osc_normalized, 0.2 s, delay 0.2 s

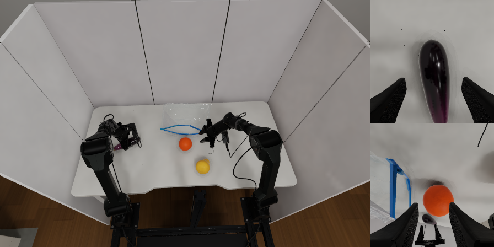R 367 -85 102, 12 57 -82, -99 -2 -15, 43. L 395 337 65, 24 -19 -95, -94 -31 -18, 77. Camera -197 43 1056, 57 -3 -82, -5 -100 1

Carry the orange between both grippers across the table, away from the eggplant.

[0.000, 0.000, 0.000, -0.001, -0.004, -0.001, 0.12, -0.003, -0.002, 0.041, 0.000, 0.000, 0.000, -0.56]
